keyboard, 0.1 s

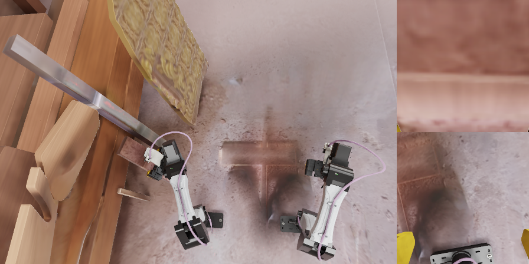R 302 1156 290, 7 95 32, 97 1 -24, 94. L -409 1193 363, -80 57 22, 31 7 95, 82. Camera 1420, -16 91 38, 99 17 0

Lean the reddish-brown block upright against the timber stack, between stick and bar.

L> a4 f1 s1 q1 j1 x42
